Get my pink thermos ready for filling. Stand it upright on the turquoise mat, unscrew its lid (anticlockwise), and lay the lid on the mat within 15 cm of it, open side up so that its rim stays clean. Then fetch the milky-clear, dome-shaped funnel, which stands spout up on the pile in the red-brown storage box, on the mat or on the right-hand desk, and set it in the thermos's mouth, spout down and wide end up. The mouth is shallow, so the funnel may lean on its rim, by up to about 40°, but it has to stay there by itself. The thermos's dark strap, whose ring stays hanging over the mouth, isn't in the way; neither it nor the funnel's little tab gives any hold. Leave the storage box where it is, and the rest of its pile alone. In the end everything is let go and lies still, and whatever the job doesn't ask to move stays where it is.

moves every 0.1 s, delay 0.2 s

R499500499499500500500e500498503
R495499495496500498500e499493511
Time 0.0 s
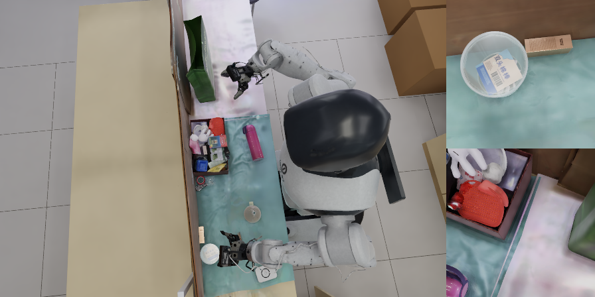C575 R505798403426555462455500589121e623769392 L498826229418556503503499600120e628780230

R491500490491501495500e497485522
R489504485488501492500e495477531
R489510481486502488500e491470537
R492518477484504483500e485465541
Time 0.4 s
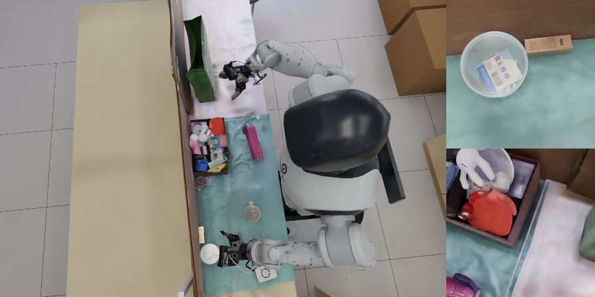C575 R502797400427554458457510590121e622765398 L498826229418556503503499600120e628780230

R497528474484505478500e479462542
R505539473485506472500e471461541
R514549473487507468500e464462538
R525555475491508465500e459464533
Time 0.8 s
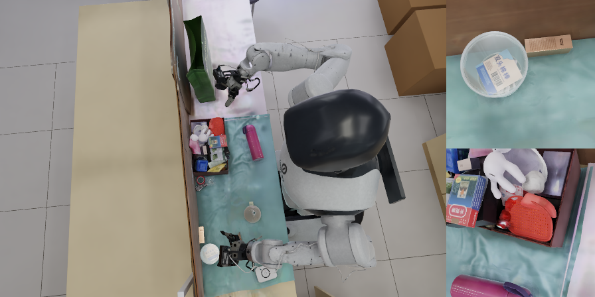C575 R499804391438561450471541586121e614752414 L498826229418556503503499600120e628780230

R536558478495508464500e457468526
R544555482498508465500e457474520
R548549487501507467500e459480514
R546539492502505471500e464486509
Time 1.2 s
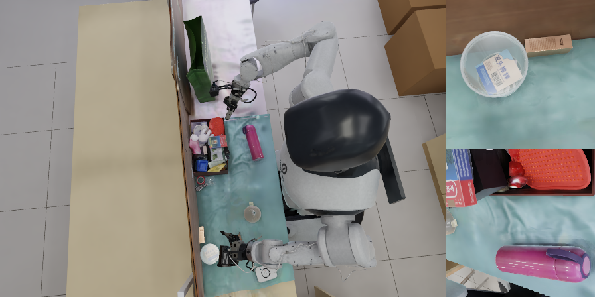C575 R509826381466579448509557581121e599738426 L498826229418556503503499600120e628780230

R538528495503503478500e472491506
R524517498503501487500e484495503
R511507499501500495500e494498501
R503502500
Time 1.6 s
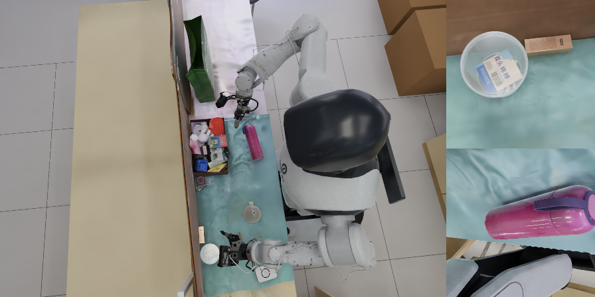C575 R525840378493588453534547582121e586733430 L498826229418556503503499600120e628780230

hold
hold
hold
R505504493502508499479
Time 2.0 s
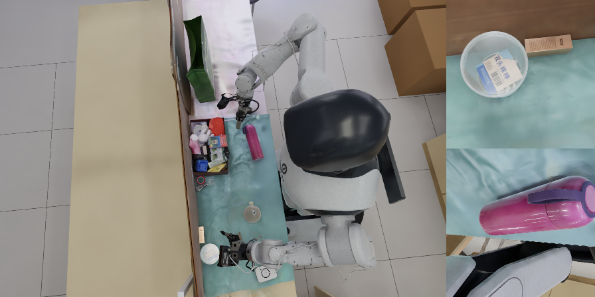C575 R527841378495588453535545582121e584732430 L498826229418556503503499600120e628780230

R511508485504516497479
R518509478504517495487
R517508478504517495500e517514495
R516507477503517496500e519518494
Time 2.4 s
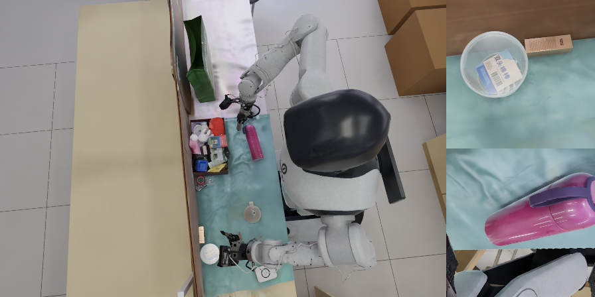C575 R529843375490590458549541577102e587733430 L498826229418556503503499600120e628780230

R513506475503518496500
R514507477504517496500
R513507476503517497500
R513507476503517496500
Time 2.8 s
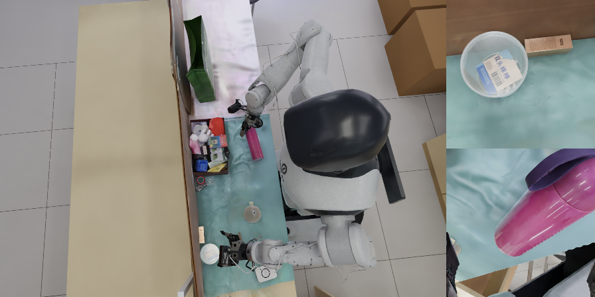C575 R535847368487594469570531564101e593740427 L498826229418556503503499600120e628780230

R513507475503518496500e520531482
R512506474502518497500e520532479
R514507476503517496500
R510514477502515496500
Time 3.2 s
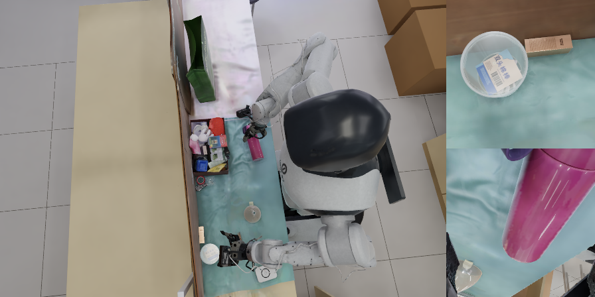C575 R541851360485597479586523545101e601752421 L498826229418556503503499600120e628780230

R506518478501513498500e507528477
R503513487501508499500e494514494
R501512492
R497514496500501500500
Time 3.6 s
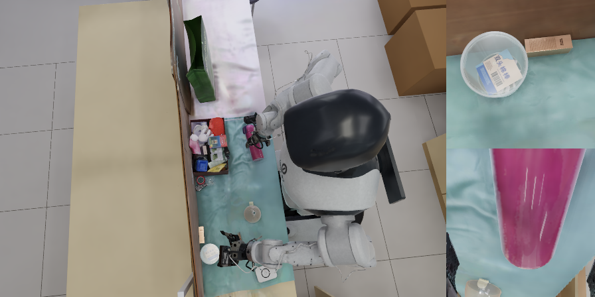C575 R546856353486598486595517527101e608763411 L498826229418556503503499600120e628780230

R498514496
R498511496e483504506
R499509496500501500500e480501509
R499507499
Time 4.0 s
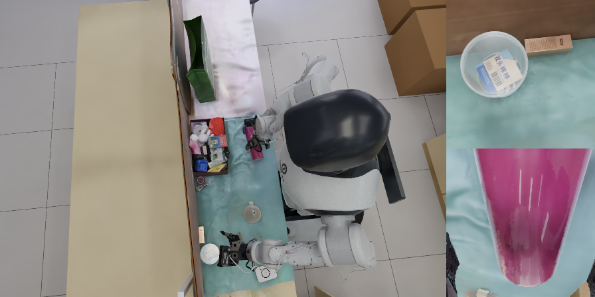C575 R546861351486598487595517525101e606766410 L498826229418556503503499600120e628780230

R499506498
R498506498
R499505497e489502503
R499505497e488501504
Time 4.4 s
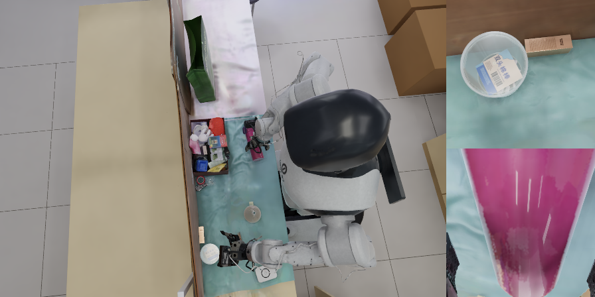C575 R545864351487598488595516525101e601767412 L498826229418556503503499600120e628780230

R499504500501500500500
R499502499
R499500498
Re496500502
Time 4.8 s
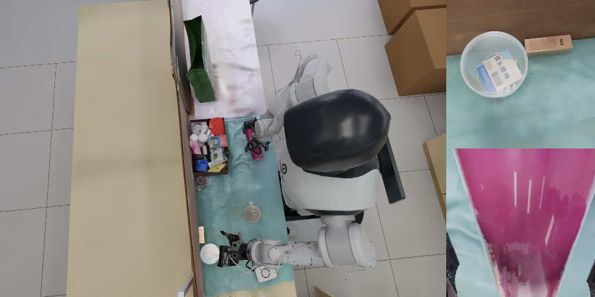C575 R545866351486598488596516525101e598767413 L498826229418556503503499600120e628780230

hold
hold
hold
hold
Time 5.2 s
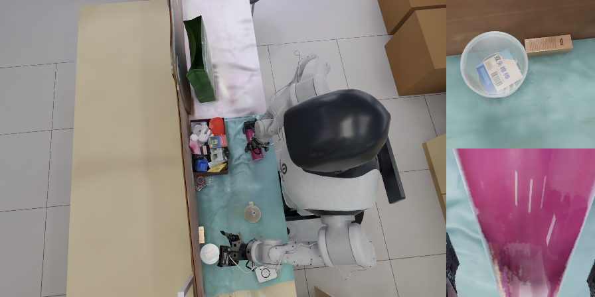C575 R545866350487598488596516524101e598767413 L498826229418556503503499600120e628780230

R500500500500500500460
R500500500500500500460
R500500500500500500460
R500500500500500500460
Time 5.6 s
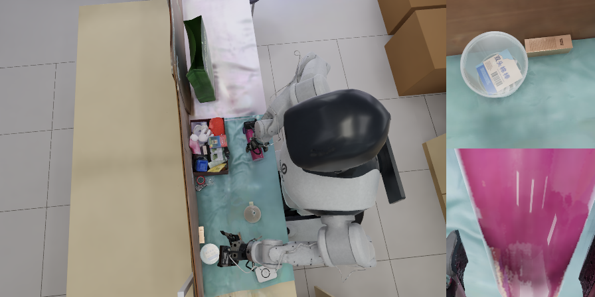C575 R545866350486598488596516524079e598767413 L498826229418556503503499600120e628780230

R500500500500500500460
R500500500500500500460
R500500500500500500460
R500485499500499501490
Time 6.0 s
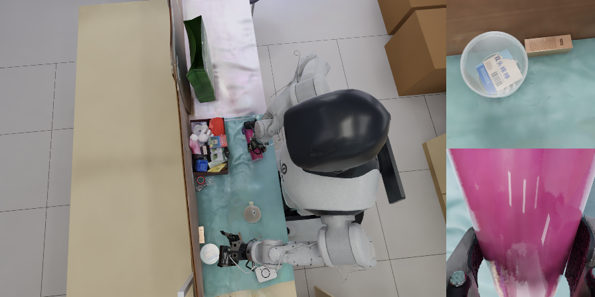C575 R545866350486598488596516524066e598767413 L498826229418556503503499600120e628780230

R499470498500498502490
R499471497500497502490
R499479494500494505490
R498482491500491509490e490487512
